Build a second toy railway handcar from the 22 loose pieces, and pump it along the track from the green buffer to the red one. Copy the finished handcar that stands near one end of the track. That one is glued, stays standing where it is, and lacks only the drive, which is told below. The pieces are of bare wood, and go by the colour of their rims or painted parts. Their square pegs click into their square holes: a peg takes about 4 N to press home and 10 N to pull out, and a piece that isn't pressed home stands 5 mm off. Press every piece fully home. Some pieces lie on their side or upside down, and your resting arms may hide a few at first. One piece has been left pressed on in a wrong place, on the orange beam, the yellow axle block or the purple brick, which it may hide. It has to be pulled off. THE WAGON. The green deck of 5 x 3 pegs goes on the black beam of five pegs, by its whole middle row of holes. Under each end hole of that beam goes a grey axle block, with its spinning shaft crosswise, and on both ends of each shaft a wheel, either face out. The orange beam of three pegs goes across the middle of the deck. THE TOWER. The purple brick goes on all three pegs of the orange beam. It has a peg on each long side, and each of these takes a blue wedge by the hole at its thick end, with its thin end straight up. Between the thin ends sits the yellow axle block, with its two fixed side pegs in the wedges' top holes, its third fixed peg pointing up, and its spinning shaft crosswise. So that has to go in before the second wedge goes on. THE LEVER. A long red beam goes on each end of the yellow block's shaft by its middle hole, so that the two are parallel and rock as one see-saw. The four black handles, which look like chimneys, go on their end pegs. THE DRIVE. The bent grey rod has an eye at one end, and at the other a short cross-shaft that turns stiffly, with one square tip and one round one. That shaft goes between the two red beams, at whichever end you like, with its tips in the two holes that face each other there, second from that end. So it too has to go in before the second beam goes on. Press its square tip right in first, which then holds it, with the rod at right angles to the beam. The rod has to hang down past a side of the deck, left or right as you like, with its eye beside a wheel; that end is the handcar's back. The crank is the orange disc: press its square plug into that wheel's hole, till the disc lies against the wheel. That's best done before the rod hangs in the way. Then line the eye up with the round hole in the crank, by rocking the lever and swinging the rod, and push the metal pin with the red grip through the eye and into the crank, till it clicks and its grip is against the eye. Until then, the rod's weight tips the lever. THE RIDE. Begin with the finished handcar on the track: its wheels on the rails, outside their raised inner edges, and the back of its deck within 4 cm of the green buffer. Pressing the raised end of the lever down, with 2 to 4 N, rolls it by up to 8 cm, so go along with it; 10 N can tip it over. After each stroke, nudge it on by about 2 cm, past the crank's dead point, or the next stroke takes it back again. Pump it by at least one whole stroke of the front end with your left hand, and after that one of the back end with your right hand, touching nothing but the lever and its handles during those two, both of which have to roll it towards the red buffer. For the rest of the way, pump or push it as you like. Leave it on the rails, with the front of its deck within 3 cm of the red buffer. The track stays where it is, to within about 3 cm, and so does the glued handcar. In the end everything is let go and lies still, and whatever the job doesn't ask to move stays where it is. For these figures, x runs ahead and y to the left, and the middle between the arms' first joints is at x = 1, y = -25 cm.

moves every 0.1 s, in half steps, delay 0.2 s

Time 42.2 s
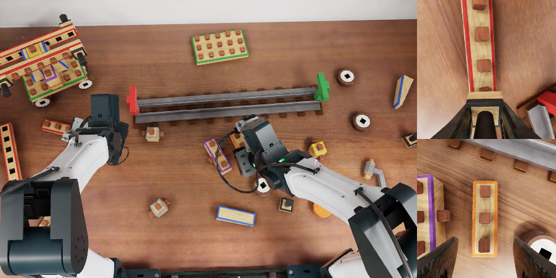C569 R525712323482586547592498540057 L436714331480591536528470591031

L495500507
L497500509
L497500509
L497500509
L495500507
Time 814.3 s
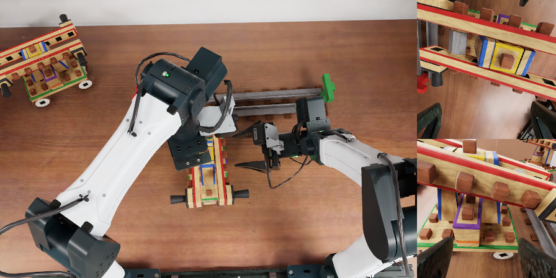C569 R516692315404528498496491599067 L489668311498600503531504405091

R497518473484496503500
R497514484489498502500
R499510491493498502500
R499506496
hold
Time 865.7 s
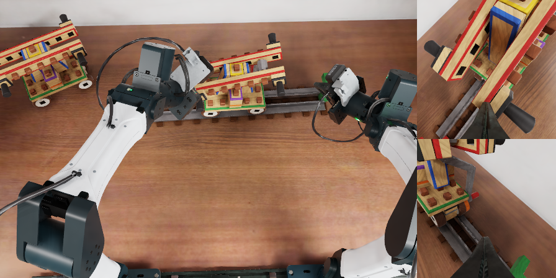C569 R565683355440541569564473572000 L492680350540577550568512427000

R495476509497498497500 L501474498
R489454519492496493500 L501450498
R474414531491490484500 L499402504
R462392536491484478500 L500354517511498498500
R442402526490472469500 L481330523519488494500
R435428516487466464500 L457334515519478494500
R437486499486464461500 L441366500513472494500
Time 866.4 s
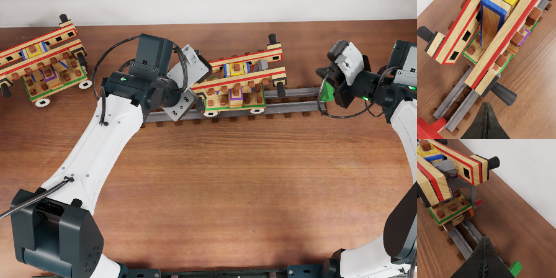C569 R561666358438554557558482580000 L490669345538583542567506426000

R442526490488464462500 L441378499515470495500
R457546483490470469500 L466406507517478493500
R470546483494476475500 L484428516519486494500
R482530490500484483500 L498444518517492495500
R489516496501490490500 L500450519515494495500
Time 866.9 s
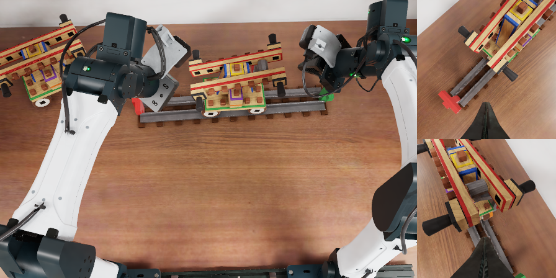C569 R551666355440572536537485592000 L480657341532583545576506435000

R490510499502492494500 L499450521517494495500
R487508500499494496500 L499448521517494495500
R487508500 L499458516514494496500
R487508500 L499470510510496497500
R488508498 L499484504
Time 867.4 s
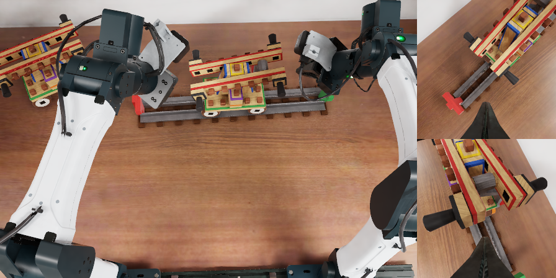C569 R551667355442574535533482593000 L480652343533581549577507437000

R494504498 L499490502
L499494502
hold
hold
hold
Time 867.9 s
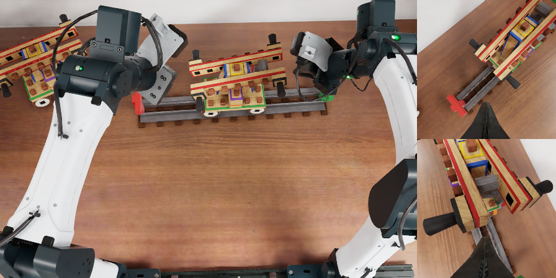C569 R549668355442575533531482593000 L480650344533580551578508438000

hold
R490504499
R482508498
R476506496
R479508493
R484510490
R486512491495504502500
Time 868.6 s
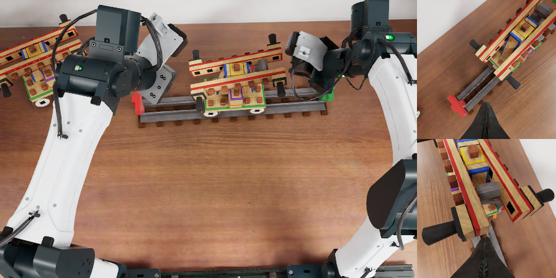C569 R546668355442574534529481594000 L480650344533580551578508438000

R486512491495504502500
R483512488
R486512487
R488512487
R489510488
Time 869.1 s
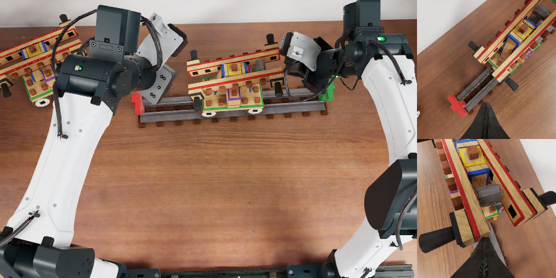C569 R543669355442574533530481594000 L480650344533579551578508438000

R491508488
R492506487
R494504487
R498502489
R500502489
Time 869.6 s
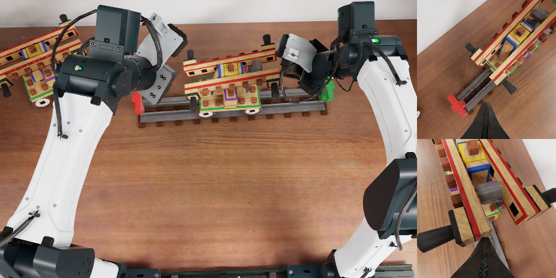C569 R542670355442575533530482594000 L480650344533579551578508438000

R500500489
R499496491
R498490493
R498488495
R499488497
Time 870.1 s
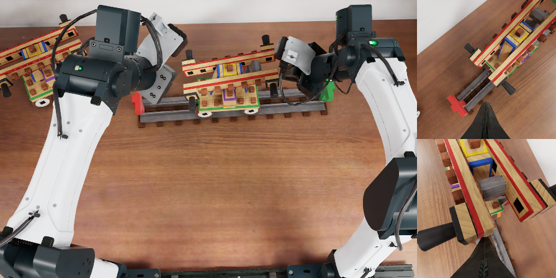C569 R542672354442575532531484594000 L480650344533579551578508438000

R498490499
R498494499
hold
hold
hold
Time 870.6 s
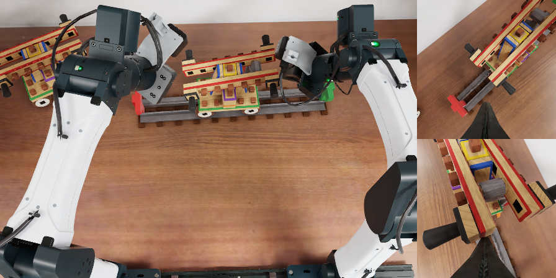C569 R542671354442575533531483594000 L480650344533579551578508438000

R506494500
R513488500
R515474501
R515460505
R506444513509500499500
R501440515509500499500
R486458510506500500500
R477472511506500500500
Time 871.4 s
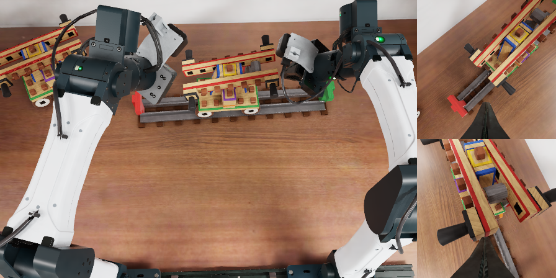C569 R542665352442575531531485594000 L480650344533579551578508438000

R470488507
R474488508
R482492509
R487494506503504497500
R495494507503504497500
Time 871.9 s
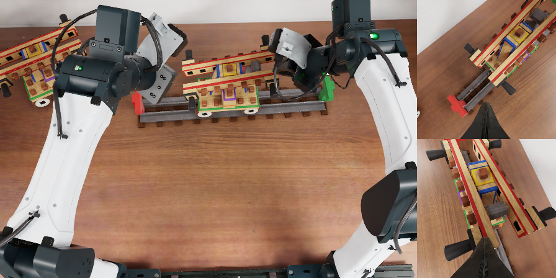C569 R536663352440574531529484594000 L480650344533579551578508438000

R498500506501504496500
R499506504499504496500
R494512504499504496500
R495514502
R501512503499504496500
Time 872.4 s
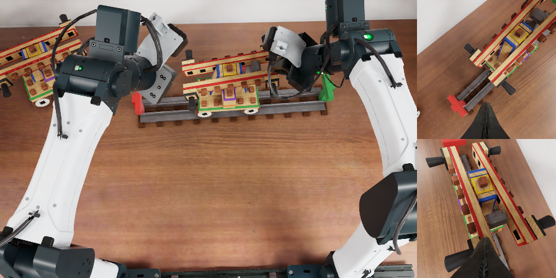C569 R533662353440573532530483594000 L480650344533579551578508438000

R506506502499504496500
R508504503499504496500
R508502503
R508504503
R506502502
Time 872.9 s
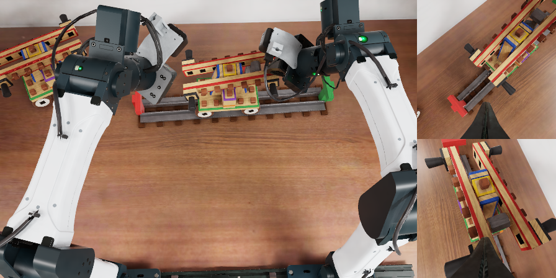C569 R533663353440573532530483594000 L480650344533579551578508438000

R504502501
hold
hold
hold
hold
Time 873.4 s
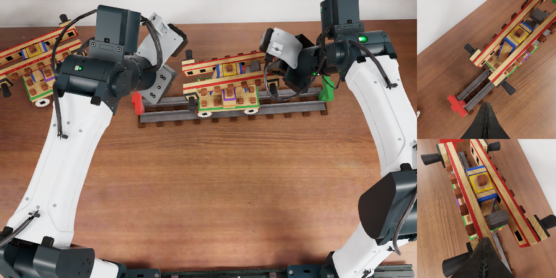C569 R533664353442574533531483593000 L480650344533579551578508438000

R498504499
R494510498
R494514498
R496518499
R503520499
R504520499497500497500
R500520500
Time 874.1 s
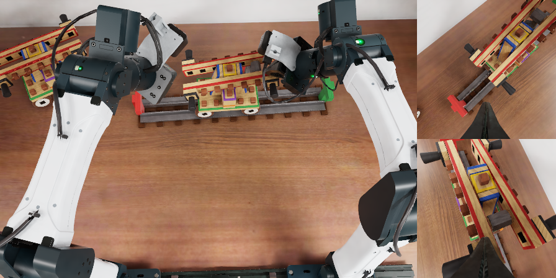C569 R533666353442574533531483594000 L480650344533579551578508438000

R497520501498502495500
R492524499
R487526500
R487530500
R487532500
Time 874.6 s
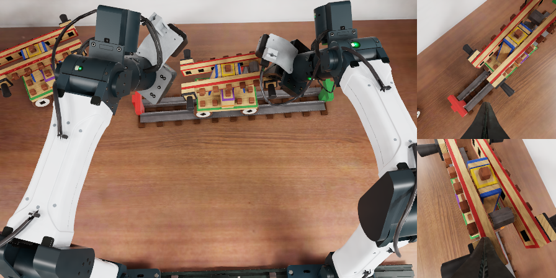C569 R531668353443575533531483594000 L480650344533579551578508438000

R485534499
R485534499
R484534499
R484534499
R482532498
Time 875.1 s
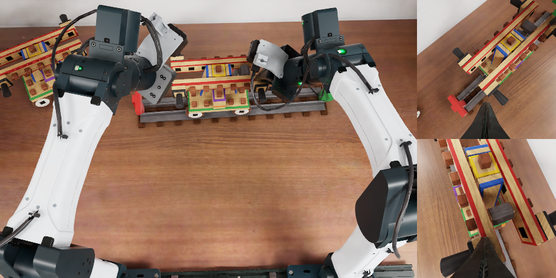C569 R528672352443575533531482594000 L480650344533579551578508438000

R481532500
R479530499
R479528499
R485524499
R487524500496502501500
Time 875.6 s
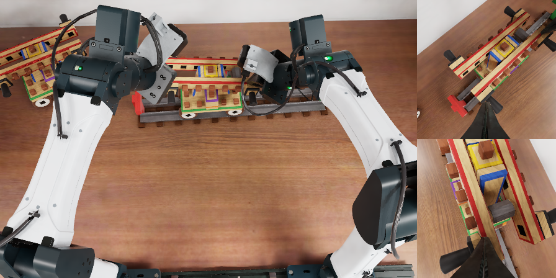C569 R523675352444575533531482593000 L480650344533579551578508438000

R487524502
R487524500
R486526497
R488526498
R492526499
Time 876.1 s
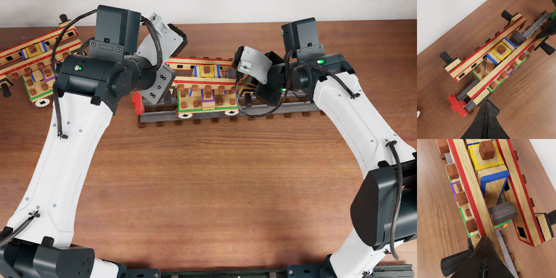C569 R520676352443575534531482593000 L480650344533579551578508438000

R496526499495500496500
R498526499495500496500
R500524500494500498500
R500524500494500498500
R500524500494500498500
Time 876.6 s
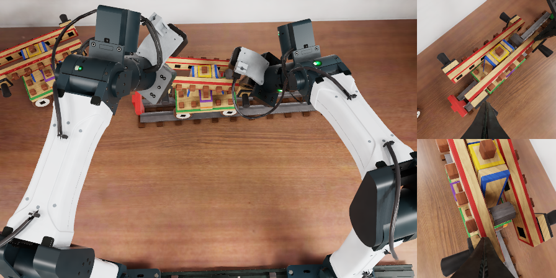C569 R519676352443575534532481593000 L480650344533579551578508438000

R500524500494500498500
R500522500
R500522500
R500520500
R500520500
R502518501
R504516501
R506512502
R506508502
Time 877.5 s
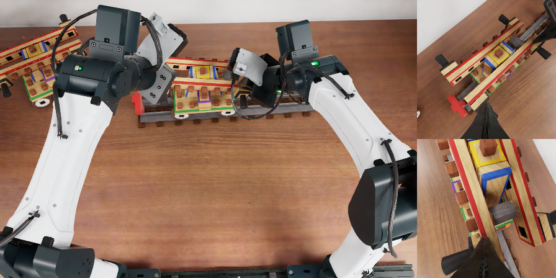C569 R518678351442575532530484594000 L480650344533579551578508438000

R508508503
R504500501503502499500
R500490500506500500500
R506480500
R515470499
R534466501
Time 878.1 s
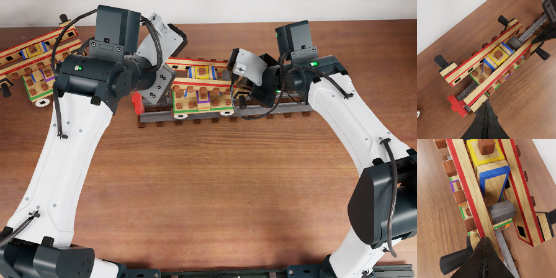C569 R518678352442574533530483594000 L480650344533579551578508438000

R551460505
R570462512508502501500
R573462515512500502500
R552460514514498503500
R525470509515494505500
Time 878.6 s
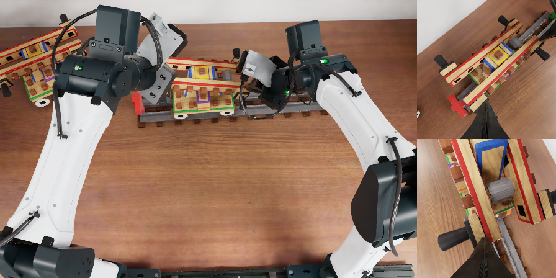C569 R528680351445578531533487593000 L480650344533579551578508438000

R505480504513492506500
R499484502512492508500
R499484504510494508500
R497484503510496508500
R495486502508496507500
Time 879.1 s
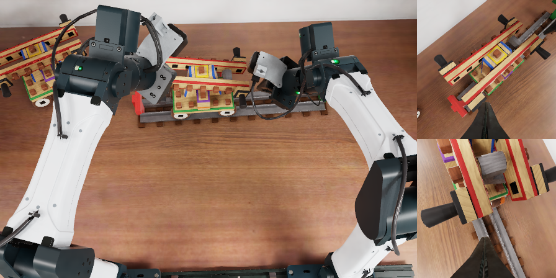C569 R531683352446578532532484593000 L480650344533579551578508438000

R495486502508496507500
R494480504508496507500
R492480504508496507500
R489480502508496507500
R491478501508496507500
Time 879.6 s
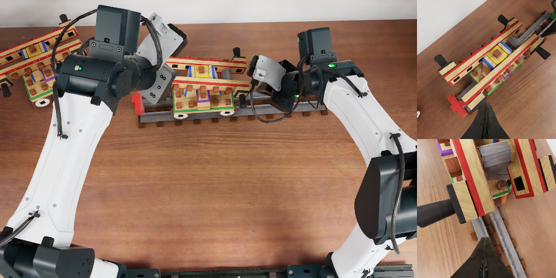C569 R530686352446577532532483593000 L480650344533579551578508438000

R493476502506498506500
R493472502506498506500
R492470504508498507500
R492470504508498507500
R493470502506496506500
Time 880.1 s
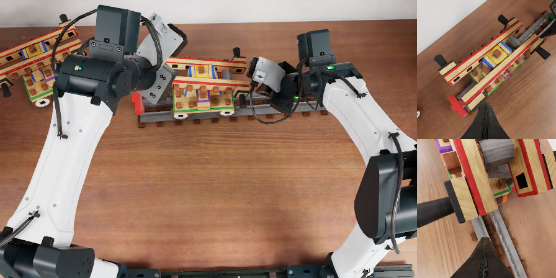C569 R530687352445577533532483593000 L480650344533579551578508438000

R494470500506496506500
R495472502506498506500
R497474503507498505500
R499474504505498504500
R499476504506500502500
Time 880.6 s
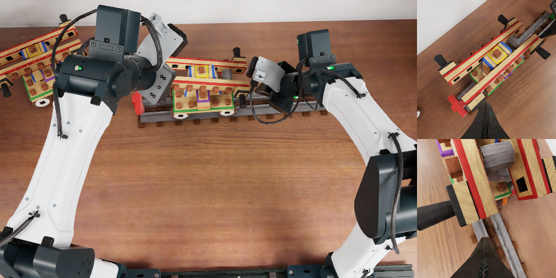C569 R530686352443576532531484594000 L480650344533579551578508438000

R501478504506500502500
R502478505506500500500
R502484505
R501490504
R501496504
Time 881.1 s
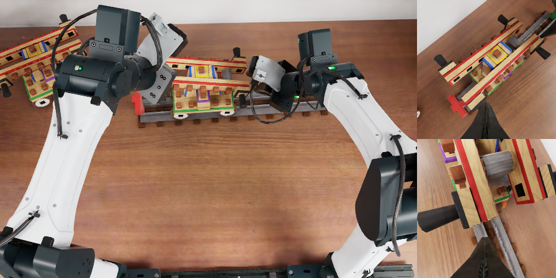C569 R529684352442575533531482593000 L480650344533579551578508438000

R501498503
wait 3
R494504500
R487506502497500501500
R485506501
R478506501
R473510499
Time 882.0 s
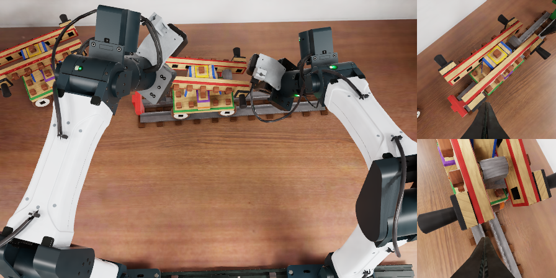C569 R529683353442574534531481593000 L480650344533579551578508438000

R473508499
R475506500
R476506502
R472500501
R470496502
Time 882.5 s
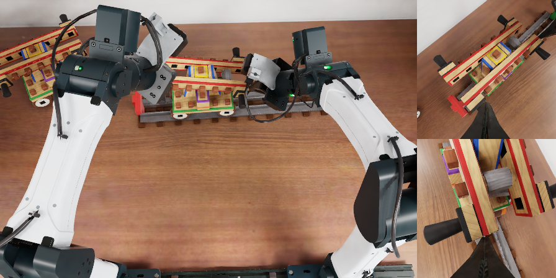C569 R525682352442574533530482594000 L480650344533579551578508438000

R468492500
R466488499
R467488497
R467488497
R467488497496504499500
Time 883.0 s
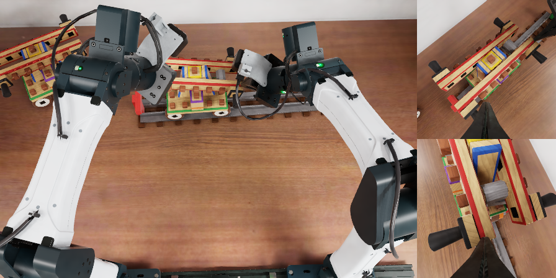C569 R519677352441573534530481594000 L480650344533579551578508438000

R467488497494504498500
R469488498494504498500
R468490500496504499500
R468498500494506498500
R471504498492506497500
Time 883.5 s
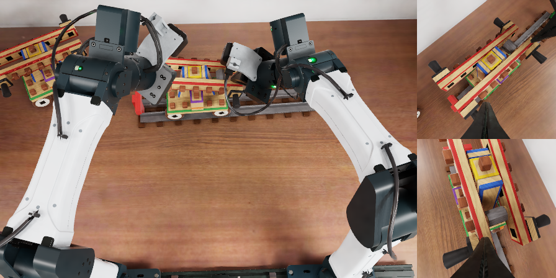C569 R513670352440572535529480593000 L480650344533579551578508438000

R475508500493504495500
R478516501493504495500
R482524502493504495500
R488530504491504495500
R492532504491504495500
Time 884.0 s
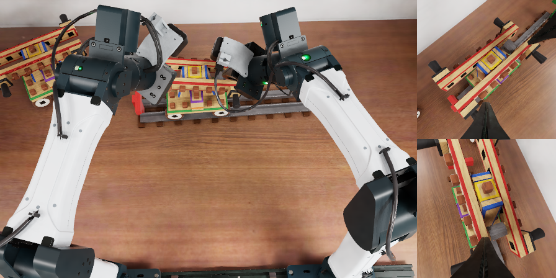C569 R509666351440572535530479593000 L480650344533579551578508438000

R494534506491504497500
R494538504491504497500
R494538504491504495500
R494540504491504495500
R494536504491502495500
